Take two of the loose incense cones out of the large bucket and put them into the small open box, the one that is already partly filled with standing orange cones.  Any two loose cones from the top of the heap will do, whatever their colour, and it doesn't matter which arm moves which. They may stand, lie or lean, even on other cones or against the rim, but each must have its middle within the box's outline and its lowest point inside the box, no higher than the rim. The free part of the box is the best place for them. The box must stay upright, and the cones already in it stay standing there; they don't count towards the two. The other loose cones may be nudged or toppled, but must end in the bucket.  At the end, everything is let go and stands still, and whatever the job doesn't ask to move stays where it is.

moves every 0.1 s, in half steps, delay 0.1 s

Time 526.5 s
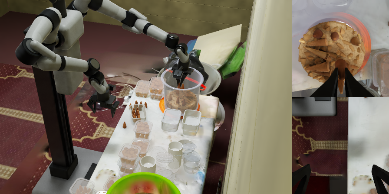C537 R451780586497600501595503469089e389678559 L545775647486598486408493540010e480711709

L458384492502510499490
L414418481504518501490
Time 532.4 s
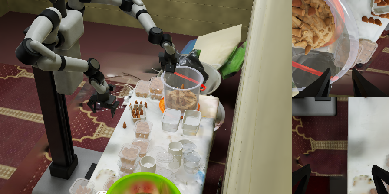C537 R451780586497600501595503469089e389678559 L533762652491598516400492495031e479689699

L575552531500482500500
L538592515499490504500
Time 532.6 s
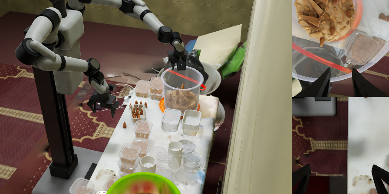C537 R451780586497600501595503469089e389678559 L544764658493598517401495486031e479692695

L506618498499496504500e504564461
L498616492
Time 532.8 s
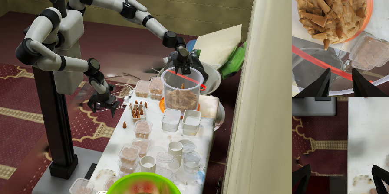C537 R451780586497600501595503469089e389678559 L546776658492598517401494486031e480698691

L493588492
L493568492
